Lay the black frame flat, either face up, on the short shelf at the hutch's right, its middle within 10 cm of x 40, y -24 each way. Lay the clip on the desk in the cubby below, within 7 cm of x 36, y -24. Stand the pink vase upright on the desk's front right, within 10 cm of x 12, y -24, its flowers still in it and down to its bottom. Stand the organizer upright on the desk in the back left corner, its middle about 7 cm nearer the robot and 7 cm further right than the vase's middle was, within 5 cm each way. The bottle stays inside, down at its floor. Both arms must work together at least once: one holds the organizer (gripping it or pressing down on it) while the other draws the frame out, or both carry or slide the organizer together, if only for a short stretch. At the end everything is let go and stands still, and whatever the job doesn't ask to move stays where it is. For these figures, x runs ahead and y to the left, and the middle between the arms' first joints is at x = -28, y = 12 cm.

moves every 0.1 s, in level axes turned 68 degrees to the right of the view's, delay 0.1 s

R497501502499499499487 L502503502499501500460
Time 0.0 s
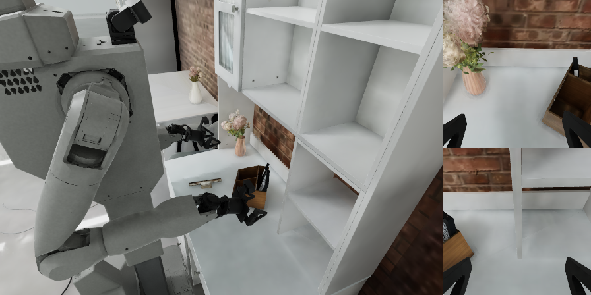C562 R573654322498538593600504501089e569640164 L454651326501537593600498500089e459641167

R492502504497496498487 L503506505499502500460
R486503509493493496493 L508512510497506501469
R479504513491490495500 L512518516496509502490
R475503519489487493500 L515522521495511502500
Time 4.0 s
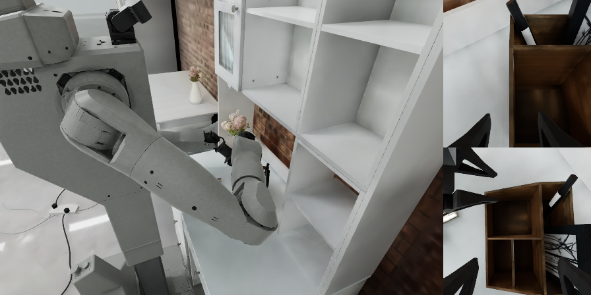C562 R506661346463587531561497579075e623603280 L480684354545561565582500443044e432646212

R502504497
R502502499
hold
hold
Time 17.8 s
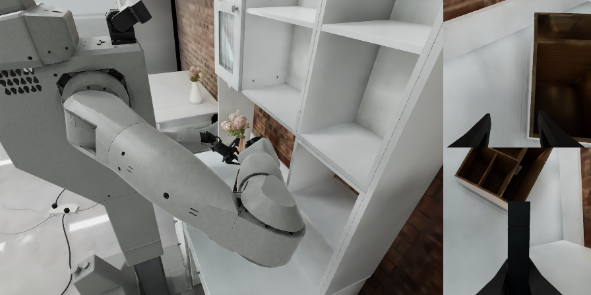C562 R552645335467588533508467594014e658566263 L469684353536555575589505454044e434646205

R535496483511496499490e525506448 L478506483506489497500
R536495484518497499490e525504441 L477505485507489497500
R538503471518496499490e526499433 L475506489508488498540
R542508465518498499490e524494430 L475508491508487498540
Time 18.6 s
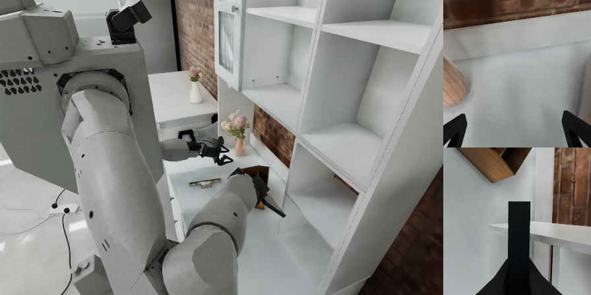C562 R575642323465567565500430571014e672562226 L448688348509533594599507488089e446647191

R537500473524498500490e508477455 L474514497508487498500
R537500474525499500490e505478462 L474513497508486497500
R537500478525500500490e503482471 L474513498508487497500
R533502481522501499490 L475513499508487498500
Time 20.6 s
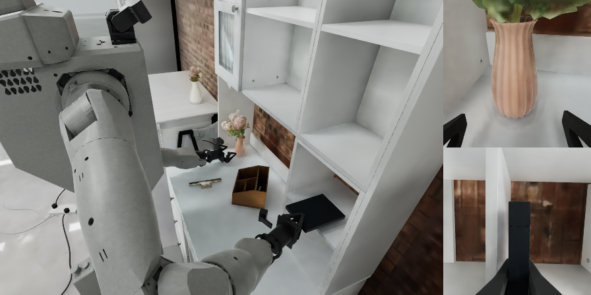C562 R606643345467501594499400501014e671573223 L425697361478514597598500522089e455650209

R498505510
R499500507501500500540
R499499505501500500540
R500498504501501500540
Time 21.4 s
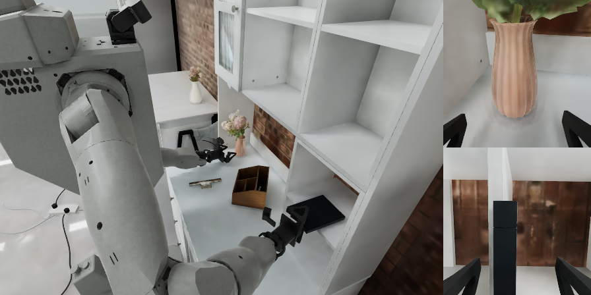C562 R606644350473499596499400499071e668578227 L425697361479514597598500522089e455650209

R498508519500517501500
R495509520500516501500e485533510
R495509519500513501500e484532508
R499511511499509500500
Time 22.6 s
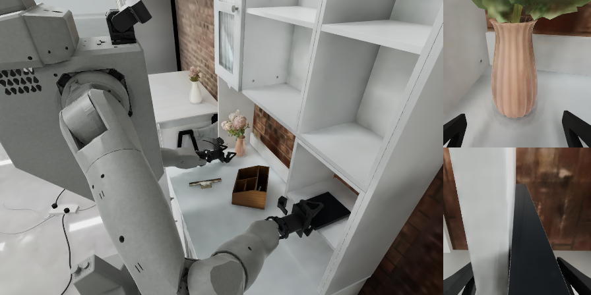C562 R606646366499499600500400499071e661592235 L425697361479514597598500522089e455650209

R500503504
R498509498
R499506498
R501503498
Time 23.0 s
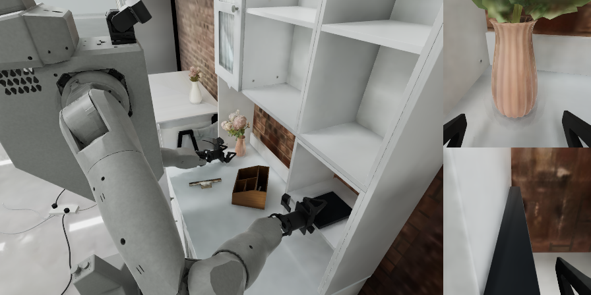C562 R606645368500498600501400498071e660594235 L425697361479514597598500522089e455650209

R501503498
R501504498
R501503499
R500502499
hold
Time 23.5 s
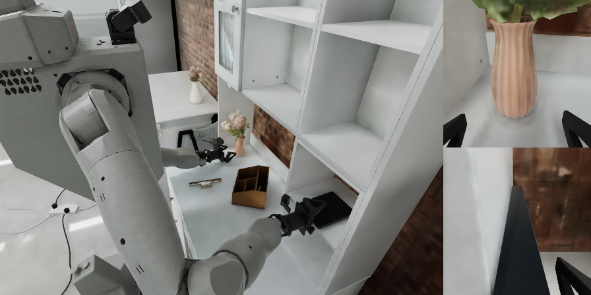C562 R606646367500498600500400498071e660594235 L425697361479514597598500522089e455650209

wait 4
R500500496 L499501503
R500500492 L498501505
R501500479 L496500513
R500500467 L495501520
R503501468 L496501520
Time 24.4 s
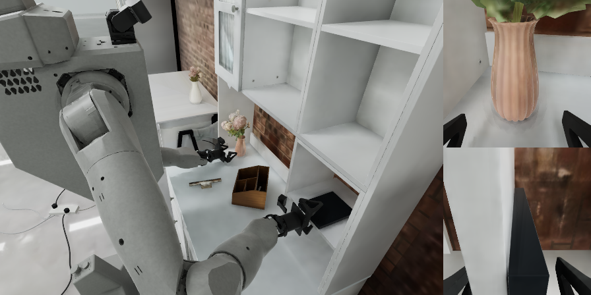C562 R604646361500498600502400498071e661593232 L424699364479514597598500522089e455650213

R505503468 L496500521
R503500466e508491477 L495501522
R502500464499500500500e509491475 L495503522499500501500
R489506463495498502518 L495501524
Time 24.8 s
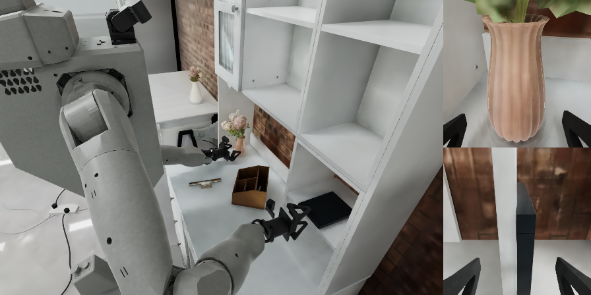C562 R605647349500499600502400499071e664590226 L421699372478514597598500522089e453649221

R480512464491497503518 L494500525
R481508475492497503511 L496501520
R478505486492498504500 L498500514
R472507490489497504500 L500500509
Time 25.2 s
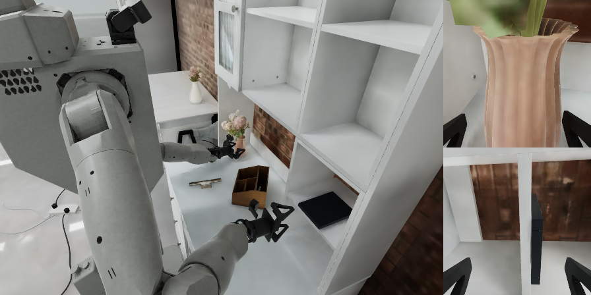C562 R597652338497511599506401511089e665588221 L419699380478513597597501523089e452648229

R467509491488497505500 L501502504500500500494
R465506491489496506500e495510499 L502502502500500500494
R465507491489496506500e494512499 L502501501500500500488
R463510488489496506500 L502501500500500500488
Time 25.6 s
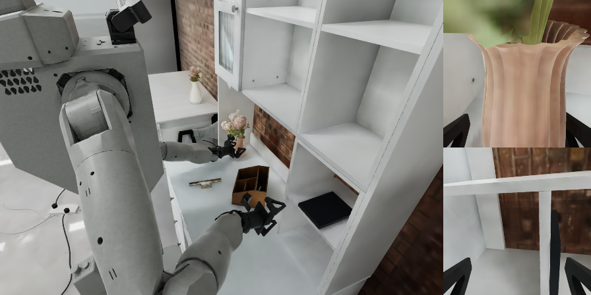C562 R585655335491527596511405528089e664590222 L418700381477514596597501523079e452648231

R463513486487496506500 L502500500500500500488
R464510490488497506500 L502500500500500500488
R464505493489497506500 L502500500500500500488
R464506493489497506500 L501500500500500500488
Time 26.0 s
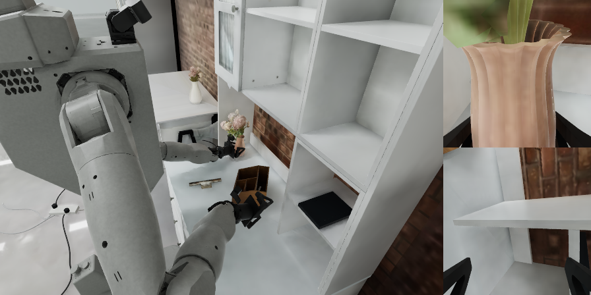C562 R571661329484544588517413546089e662595223 L419700381478514597597501523067e452648231

R464506492489496507500 L501499500500500500494
R464508491489496506500 L501498499500500500494
R464508491489496506500 L501494497500500500494
R463507492489497506500 L501489496500500500504
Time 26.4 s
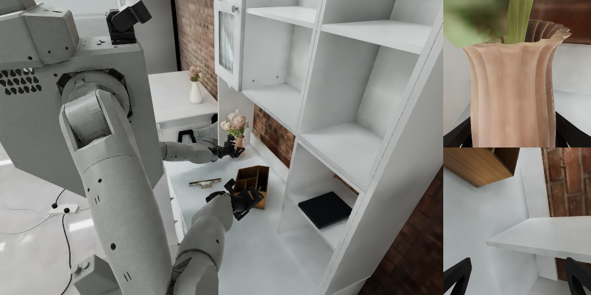C562 R558666324476557579521424561089e658600227 L419700380478515596597501522067e452648230

R462507492488497506500e484521507 L501483495
R462507492488496506500e483521507 L501478495
R463507491489497507500 L501476495
R464509491490497506500 L501480497
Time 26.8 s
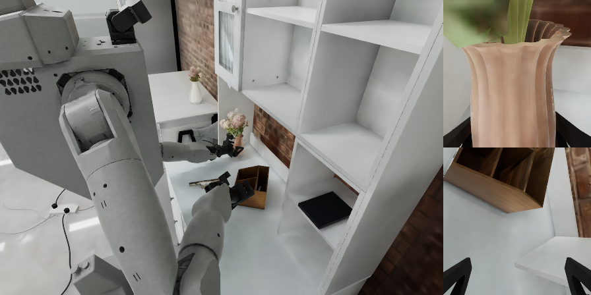C562 R543669320467567566523438575089e652608230 L420695377478516596598501522067e452649225

R463509492490497505500 L500487498
R464508494490497505500 L499491499
R463507496491497505500 L499492500
R463507496491497505500 L499492501
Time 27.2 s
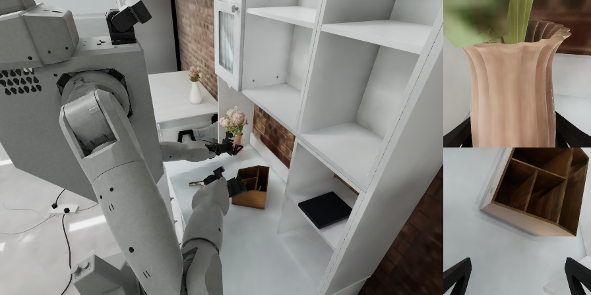C562 R529674316459574554523451584089e644615234 L421693376479516596598501521067e452649223

R463508495491498505500 L499494502
R462508494491498505500 L499494502
R462508494491497505500 L499494502
R463508494490497505500 L499494502
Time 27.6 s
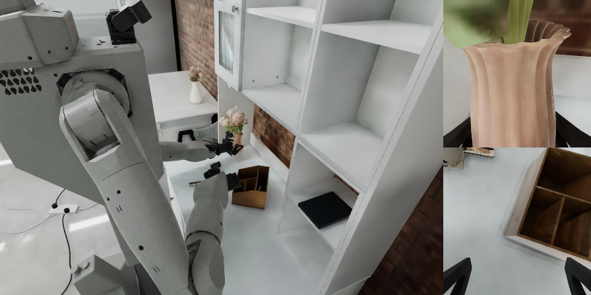C562 R515679312453578541523465591089e636621239 L421693376478516596598501522067e452649223

R463507496491497505500 L499495502
R463508496491497505500 L499496501
R462508494491497505500 L499497501
R462508494491497505500 L499498501
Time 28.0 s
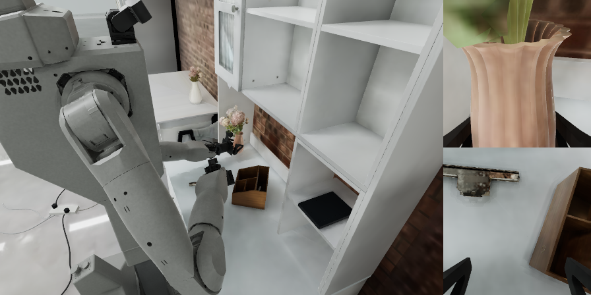C562 R501683309447580528521480596089e626627243 L421691377478515597598501522067e452649223

R462508494491497505500
R462508494491498505500
R464509495493498504500
R467510495495498503500
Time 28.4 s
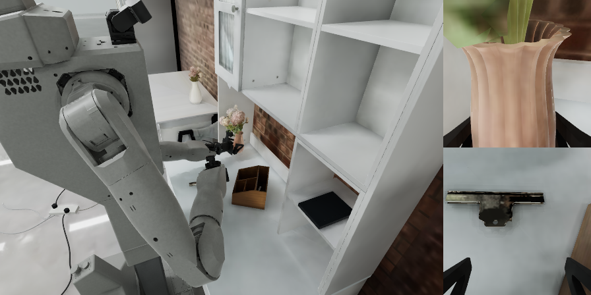C562 R488687306442580516519494598089e616632246 L421691377478514597598501522067e452649223

R473509496496498502500
R478507498497499502500
R486503501
R489504501
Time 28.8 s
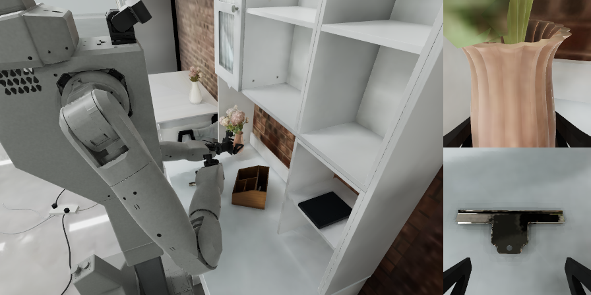C562 R479691304440579511518499598089e608635248 L421691377478514597598501522067e452649223

R491505500
R491506499
R491503500
R493503501
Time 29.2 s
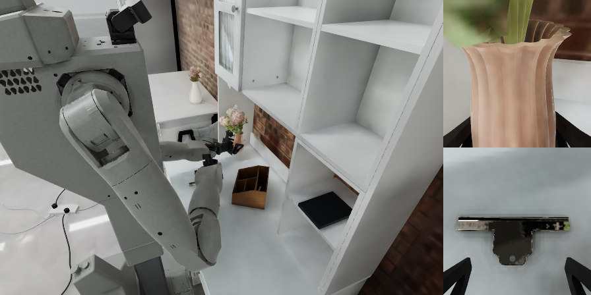C562 R476693303440579511517500598089e605636248 L420691377478514597598501522067e452649223

R494504500
R494505500
R494504500e497499505
R496502500e499498506
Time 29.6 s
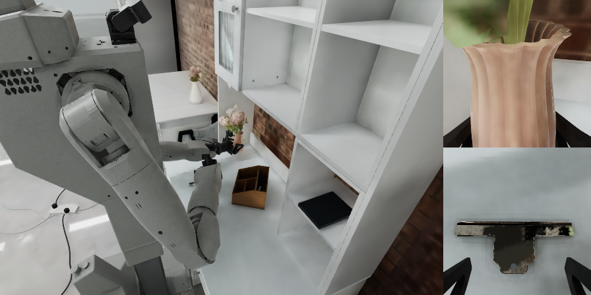C562 R474695302440579511518499598089e603637248 L420691377478514597598501522067e452649223

R498499501
R500497506
R500497507
R500497505
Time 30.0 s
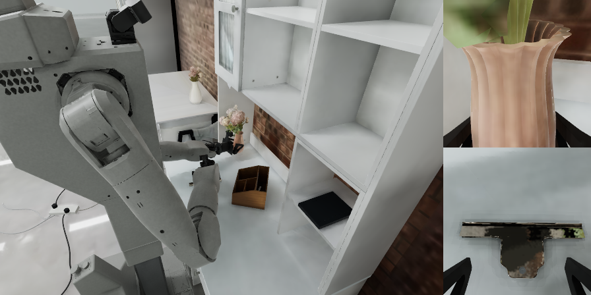C562 R473696301440579510517500599089e603637249 L420691377478514597598501522067e452649223

R500498505
R500498504
R500499502
hold
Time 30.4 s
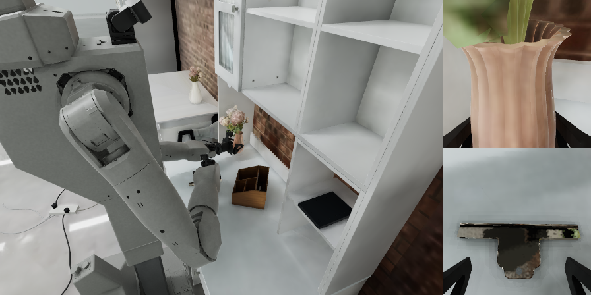C562 R473695302440579511517499599089e603637249 L420691377478514597598501522067e452649223

hold
hold
R500503500
R499507501
R498515501
